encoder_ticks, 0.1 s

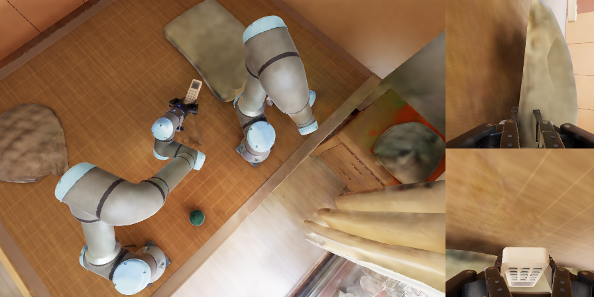R joints 198 -53 107 -194 -85 -4, -385 302 97, -32 69 -65, -91 -42 0, 51. L joints 150 -89 152 -103 -44 -58, -233 612 57, -90 -11 -43, -43 -5 90, 20. Camera 77 40 1141, -17 18 -97, 73 68 0
4303,1445,3268,-157,1076,2007,51,3758,1036,3777,877,1548,1385,20

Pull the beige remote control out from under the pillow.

4303,1445,3268,-157,1076,2007,11,3747,1055,3799,833,1541,1379,0
